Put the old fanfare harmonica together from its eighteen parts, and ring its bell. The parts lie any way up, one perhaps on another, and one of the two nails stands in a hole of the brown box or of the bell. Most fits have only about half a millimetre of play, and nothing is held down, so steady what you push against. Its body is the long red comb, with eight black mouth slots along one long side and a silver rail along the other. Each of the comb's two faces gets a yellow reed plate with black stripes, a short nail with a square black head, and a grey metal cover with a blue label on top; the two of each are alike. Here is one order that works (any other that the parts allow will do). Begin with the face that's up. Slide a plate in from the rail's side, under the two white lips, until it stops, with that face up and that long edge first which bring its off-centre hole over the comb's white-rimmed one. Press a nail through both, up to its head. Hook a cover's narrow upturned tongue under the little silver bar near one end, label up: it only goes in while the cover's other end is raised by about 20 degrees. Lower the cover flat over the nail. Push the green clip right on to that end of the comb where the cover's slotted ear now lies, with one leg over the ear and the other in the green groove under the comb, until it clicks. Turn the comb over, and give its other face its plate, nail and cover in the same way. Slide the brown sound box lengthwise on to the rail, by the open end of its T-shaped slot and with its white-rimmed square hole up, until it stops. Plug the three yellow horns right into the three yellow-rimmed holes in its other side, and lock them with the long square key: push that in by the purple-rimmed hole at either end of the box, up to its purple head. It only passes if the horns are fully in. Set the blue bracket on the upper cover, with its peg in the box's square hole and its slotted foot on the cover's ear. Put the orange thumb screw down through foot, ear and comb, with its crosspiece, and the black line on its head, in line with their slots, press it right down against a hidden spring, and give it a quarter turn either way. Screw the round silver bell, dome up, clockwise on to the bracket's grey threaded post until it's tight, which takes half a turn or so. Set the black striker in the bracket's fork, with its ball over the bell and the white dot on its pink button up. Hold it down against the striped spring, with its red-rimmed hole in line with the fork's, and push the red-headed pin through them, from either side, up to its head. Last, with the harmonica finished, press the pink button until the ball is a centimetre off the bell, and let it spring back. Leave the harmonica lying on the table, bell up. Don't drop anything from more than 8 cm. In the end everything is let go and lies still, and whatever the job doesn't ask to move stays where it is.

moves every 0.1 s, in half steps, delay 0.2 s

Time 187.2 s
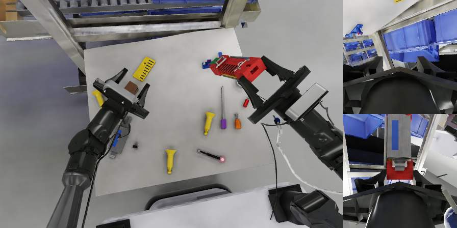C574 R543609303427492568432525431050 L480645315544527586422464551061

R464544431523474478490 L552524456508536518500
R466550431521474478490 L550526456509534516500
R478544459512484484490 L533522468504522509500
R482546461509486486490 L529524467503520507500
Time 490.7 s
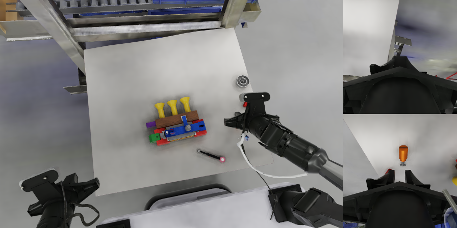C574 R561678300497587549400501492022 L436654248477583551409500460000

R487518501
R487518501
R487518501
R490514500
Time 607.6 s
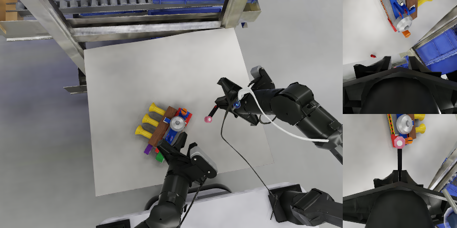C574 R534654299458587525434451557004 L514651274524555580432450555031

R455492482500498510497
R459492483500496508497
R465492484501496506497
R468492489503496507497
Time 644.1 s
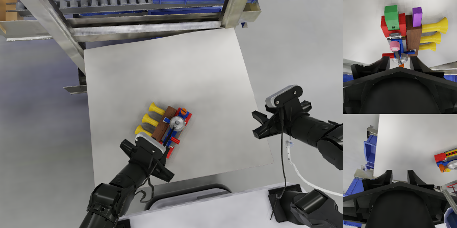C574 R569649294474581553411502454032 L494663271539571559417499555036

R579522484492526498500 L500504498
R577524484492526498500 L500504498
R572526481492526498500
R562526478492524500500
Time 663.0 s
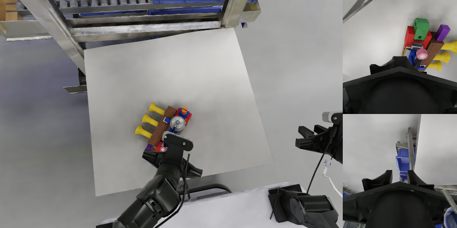C574 R599653283496582557400501491032 L506667266515588546406499533000

L502488502
L500492502
L500494500
L500496500
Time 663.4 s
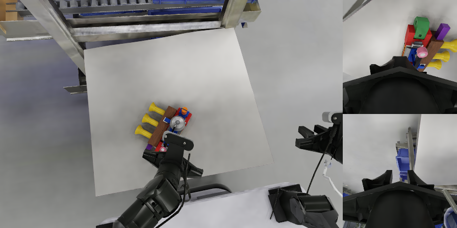C574 R599653283496582557400501491032 L507665267515587546405499532000

L500496500
hold
L472486508503494497500
L445476517505488497500
L441478516503486497500
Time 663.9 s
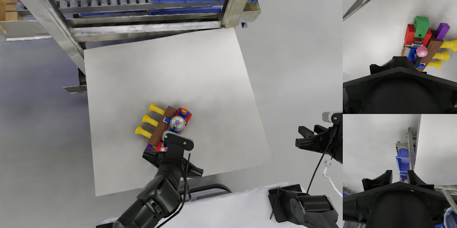C574 R599653283496582557400501491032 L506665267515587547405499532000

L432484512500484498500
L427486507500482498500
L419486507500480498500
L414488502500480498500
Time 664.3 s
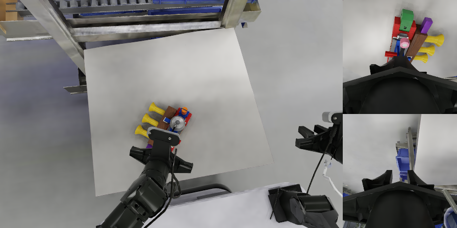C574 R599653283496582557400501491032 L496659270513585552403500523000

L412492500500478498500
L415494496500480498500
L416496490500478500500
L417498486498478500500
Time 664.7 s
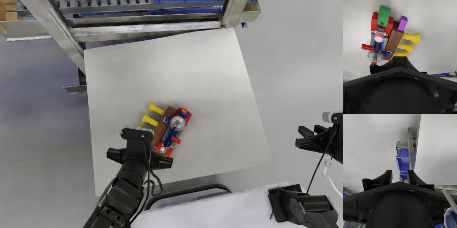C574 R599653283496582557400501491032 L481654271507583556401501511000

L417500484498478500500
L419502479498478500500
L420504475498478500500
L422506473498478500500
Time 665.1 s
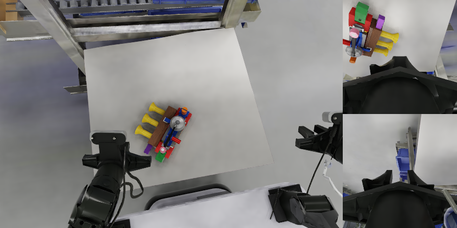C574 R599653283496582557400501491032 L467651269499582557400501497000

L423510467498476500500
L426514464497476497500
L429516460497476497500
L437520458495476497500
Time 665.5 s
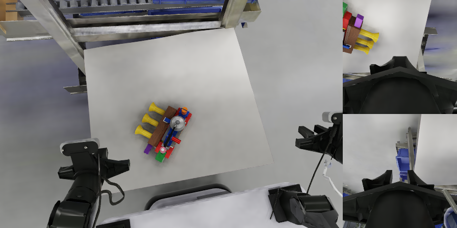C574 R599653283496582557400501491032 L453650263490581558401500483000

L447522460494478499500
L456522466495482497500
L465522474495486497500
L479520485495492495500
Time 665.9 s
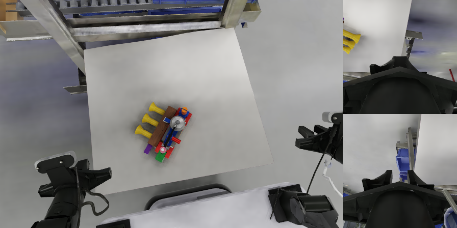C574 R599653283496582557400501491032 L443650255481581555405498470000

L486522489495492495500
L490522490495492495500
L490524490495492495500
L491522492495494495500
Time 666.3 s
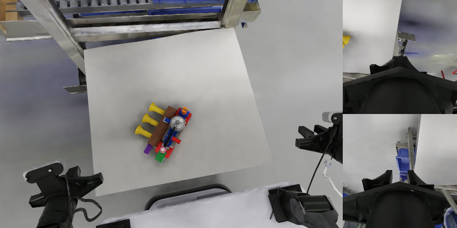C574 R599653283496582557400501491032 L439651251478582554406498465000

L491522494495494495500
L493522496495494495500
L493522496495494493500
L496520499497496493500
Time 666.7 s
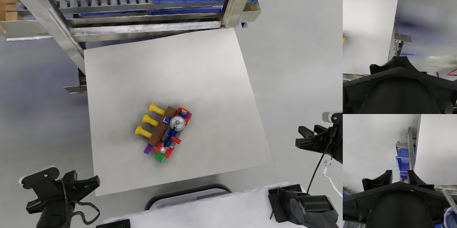C574 R599653283496582557400501491032 L437652249475582552408497461000

L500520502497498493500
L503518507497500493500
L504518509497500493500
L504516509497500493500
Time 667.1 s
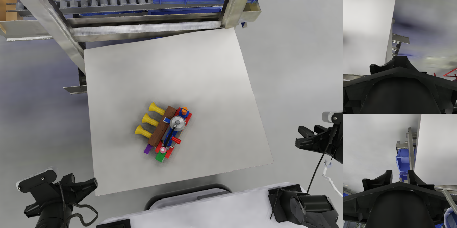C574 R599653283496582557400501491032 L436652248475582551409497459000

L504516509497500493500
L502514509
L500510508
L501506506
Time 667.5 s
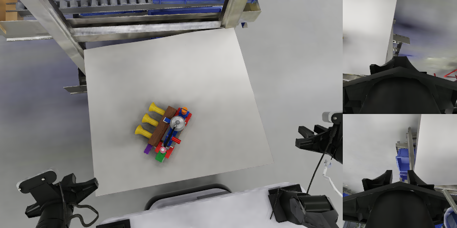C574 R599653283496582557400501491032 L436653248476583551409499459000

L499502504
hold
hold
hold
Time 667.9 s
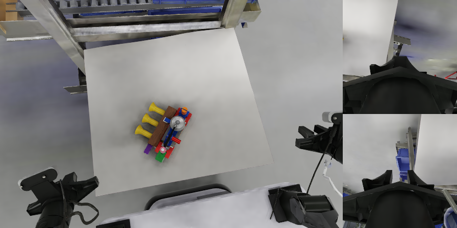C574 R599653283496582557400501491032 L436654248477583551409499459000

hold
L500500500500500500540
L500500500500500500540
L500500500500500500529
L500500500500500500510
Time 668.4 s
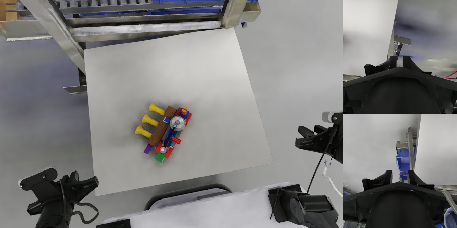C574 R599653283496582557400501491032 L436654248477583551409500459030

hold
hold
hold
hold
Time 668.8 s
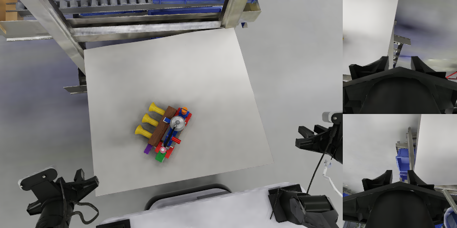C574 R599653283496582557400501491032 L436654248477583551409500459040

hold
hold
hold
hold
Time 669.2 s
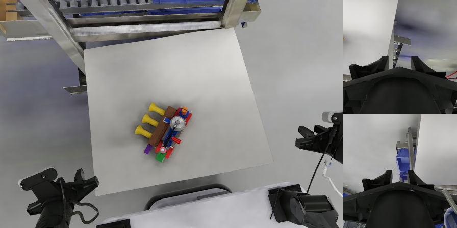C574 R599653283496582557400501491032 L436654248477583551409500459040

hold
hold
hold
hold
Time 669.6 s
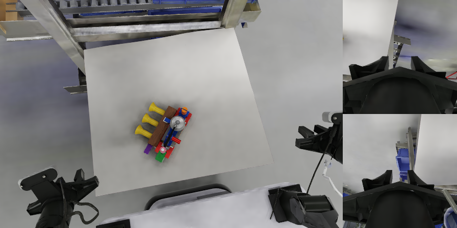C574 R599653283496582557400501491032 L436654248477583551409500459040

hold
hold
hold
hold
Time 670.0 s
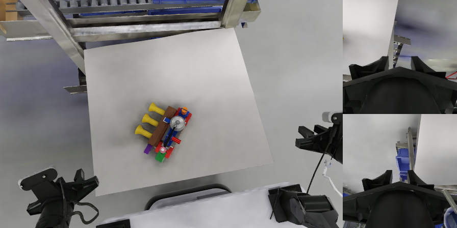C574 R599653283496582557400501491032 L436654248477583551409500459040

done
